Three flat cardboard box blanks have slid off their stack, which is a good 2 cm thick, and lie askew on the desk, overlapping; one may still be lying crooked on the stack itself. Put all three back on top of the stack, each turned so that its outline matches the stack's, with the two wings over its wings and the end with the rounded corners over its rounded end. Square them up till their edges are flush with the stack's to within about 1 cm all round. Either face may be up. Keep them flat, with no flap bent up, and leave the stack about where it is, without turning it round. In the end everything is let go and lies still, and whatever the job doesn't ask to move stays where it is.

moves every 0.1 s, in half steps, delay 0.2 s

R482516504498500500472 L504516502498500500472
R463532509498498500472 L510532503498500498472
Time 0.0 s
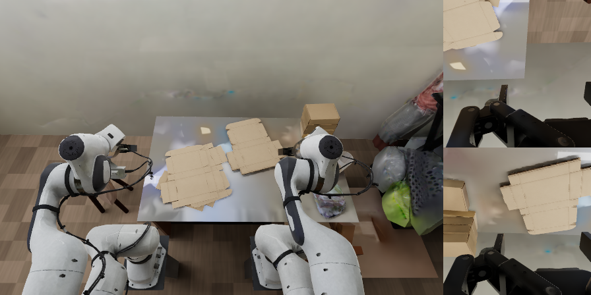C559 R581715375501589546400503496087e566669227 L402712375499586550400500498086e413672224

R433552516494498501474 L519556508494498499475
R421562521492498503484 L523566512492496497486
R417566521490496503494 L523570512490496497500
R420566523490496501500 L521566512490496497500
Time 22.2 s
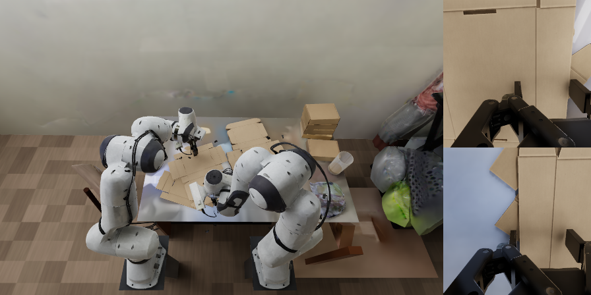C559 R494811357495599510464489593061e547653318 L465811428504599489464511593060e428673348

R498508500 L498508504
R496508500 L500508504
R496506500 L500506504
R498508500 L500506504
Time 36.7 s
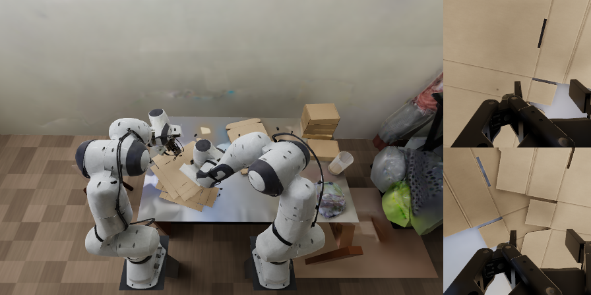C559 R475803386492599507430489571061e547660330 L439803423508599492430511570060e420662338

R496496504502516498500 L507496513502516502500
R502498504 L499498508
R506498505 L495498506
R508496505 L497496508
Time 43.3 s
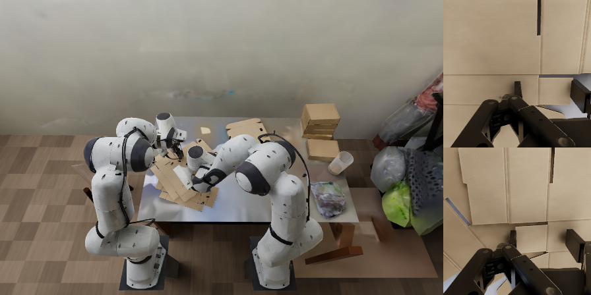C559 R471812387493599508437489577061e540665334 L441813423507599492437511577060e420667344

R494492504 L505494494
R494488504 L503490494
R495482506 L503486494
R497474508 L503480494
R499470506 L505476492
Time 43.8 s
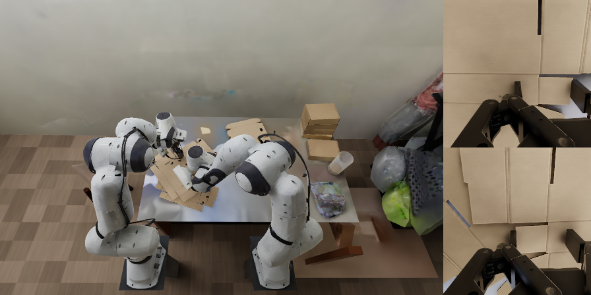C559 R471811386493599508437489577061e540665333 L440811423507599492437511577060e420666343

R499466506 L505472492
R499464506 L505470492
R499466506 L505472492
R498470504 L505476492
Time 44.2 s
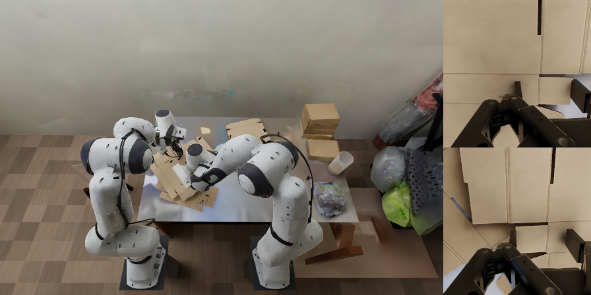C559 R471806387493599508437489577061e542662331 L440805423507599492437510577060e420664340

R499482506 L507488491
R499490506 L507496491
R499496506 L505500492
R497494506 L505500494
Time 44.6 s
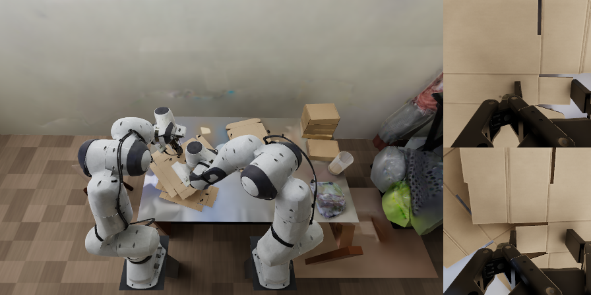C559 R471803386493599508437490577061e543660329 L440802423507599492437511577060e420662338

R497494508 L506500496
R497494508 L506500496
R497494508 L506500496
R497494508 L506500496
R497494508 L506500496
R497494508 L505500494
R497494508 L505500494
R497494506 L505500494
R497494506 L506500496
R509494513502496502500 L514500497500496500500
R522494520502492502500 L522500496500492500500
R541494529502486502500 L534500499500486500500
R549492532502482504500 L540500501498484500500
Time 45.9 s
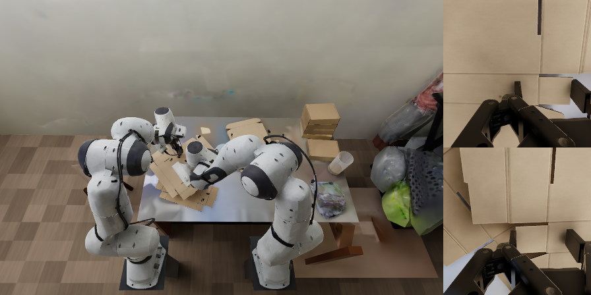C559 R473803388493599508435490575061e544660330 L442802423507599493435510575060e421662338

R562492541502480504500 L550502504498480500500
R570492546502476504500 L557502505498476498500
R572492548500474502500 L560502503498474498500
R568492546500474502500 L558502503498474498500
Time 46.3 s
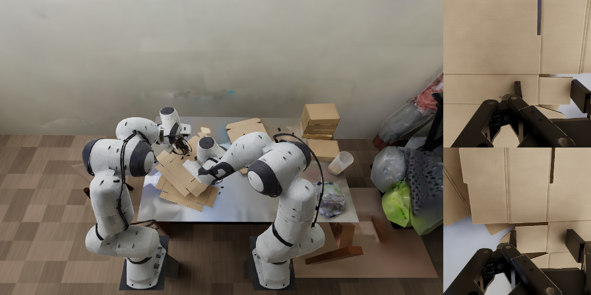C559 R489803396492599506423489562061e552659331 L451802425508599494422510562060e424663339

R568492544500474502500 L563502505498476500500
R566492547502474504500 L563502507500476500500
R564494547502474504500 L565500507500474500500
R562496545500476502500 L565500505500474500500
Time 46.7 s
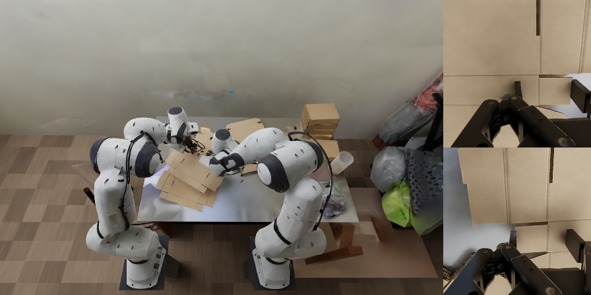C559 R506802406490599505412489546061e560659334 L463802426509599495412510546060e429665340

R560496545500476502500 L565502507500476498500
R560496547500474502500 L567502506500476498500
R558496547500474502500 L567500506500474498500
R560498545498474502500 L569498506500474500500
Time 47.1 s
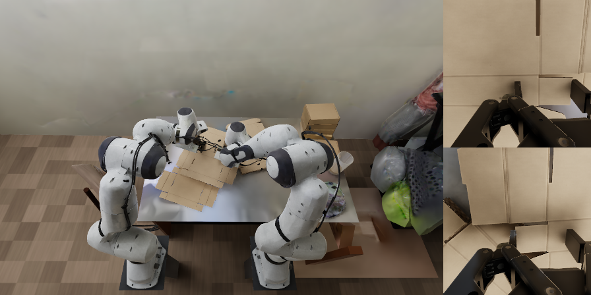C559 R521802415489599503405489528061e568661336 L475803426510599497405511529060e434667340

R558496545500474502500 L569498508500474500500
R556498543500474502500 L571500508500476500500
R554498544498474502500 L571500510500476500500
R554498546498474502500 L571498510500474500500
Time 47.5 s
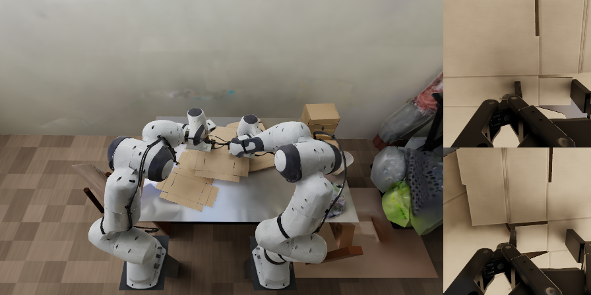C559 R536802425489599501401489509061e576664340 L488803427510599498401510510060e440669341

R554498546500474502500 L573498510502474500500
R554500542500474500500 L573498510502476500500
R554500542498474500500 L575498510502476498500
R552498544498476500500 L575498512500474498500
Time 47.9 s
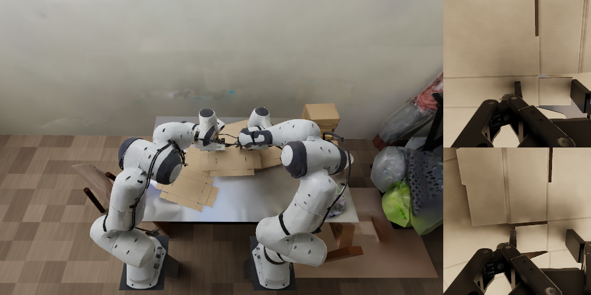C559 R548802434488599499401488492061e582668343 L500803428510600500401510493060e446673341

R543500538498478502500 L567498512500478500500
R537500529498480500500 L557498513502482500500
R524500518498486500500 L543496512502486500500
R513498513498490500500 L533496511502490500500
